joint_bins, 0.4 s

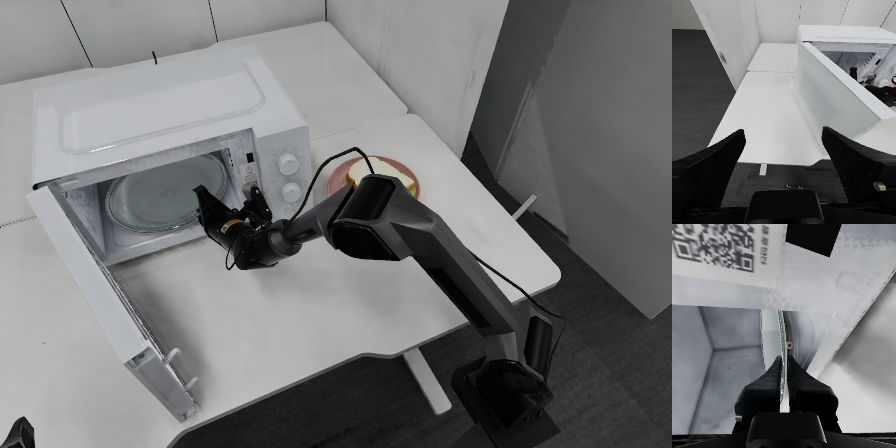R joints 41 139 -86 43 -34 54, 515 32 70, 89 28 -37, -33 -18 -93, 5. L joints 2 0 -29 -1 63 -1, 109 312 266, 86 5 -51, 7 -100 2, 100. Camera -112 21 727, 58 -26 -77, -40 -92 0

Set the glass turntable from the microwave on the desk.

128 128 128 129 127 128 0 128 128 128 128 128 128 255
